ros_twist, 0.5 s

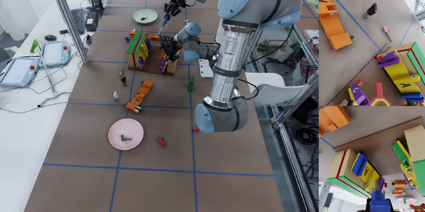R 378 -225 240, 46 61 -65, -81 58 -2, 26. L 392 118 195, 48 -33 -81, 51 -64 57, 83. Camera 377 1112 1026, 3 -58 -82, -100 -4 0

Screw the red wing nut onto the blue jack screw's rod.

right_twist: {linear: {x: 0.000, y: 0.000, z: 0.001}, angular: {x: -0.37, y: -0.48, z: 0.51}}
right_gripper: {position: 0.000}
left_twist: {linear: {x: 0.011, y: -0.049, z: 0.022}, angular: {x: -0.25, y: 0.11, z: -0.02}}
left_gripper: {position: 0.044}
